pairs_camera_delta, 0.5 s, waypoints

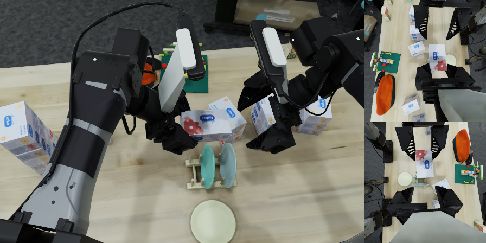R 135 6 622, -64 45 63, -11 -86 50, 85. L 21 10 611, 65 31 70, 14 85 -51, 54. Camera 768, 0 -49 -87

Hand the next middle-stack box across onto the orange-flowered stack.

R: position x=-4 y=-2 z=-7 rotation rx=+0.3 ry=-1.1 rz=-0.1 grip=-1 | L: position x=+6 y=-4 z=-9 rotation rx=+0.7 ry=+1.8 rz=+0.2 grip=-12
